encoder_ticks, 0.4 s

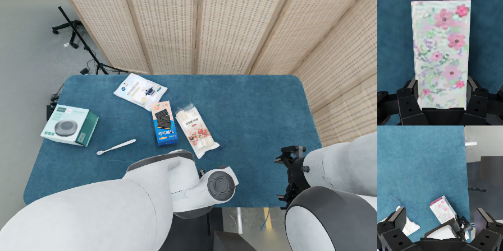R joints 0 -41 -1 -153 1 113 45, 334 -248 309, 1 2 -100, -100 2 -1, 85. L joints -15 17 -28 -147 27 160 -54, 300 -77 33, 1 1 -100, -86 -52 -1, 54. Camera 276 -4 766, 38 4 -92, 11 -99 0
2049,1587,2039,302,2059,3337,2565,85,1872,2243,1735,379,2354,3872,1438,54

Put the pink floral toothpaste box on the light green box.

2064,1644,2062,314,2074,3383,2589,84,2076,2064,1623,279,2070,3829,1797,14
